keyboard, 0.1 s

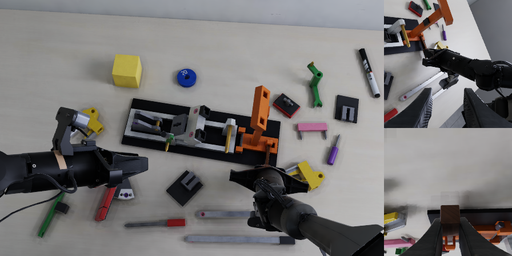R 169 915 297, 11 81 57, -98 1 18, 16. L -95 654 229, 83 49 26, 55 -72 -43, 31. Camera 951, 0 91 41, 100 0 0

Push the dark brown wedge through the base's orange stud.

R> w2 x16
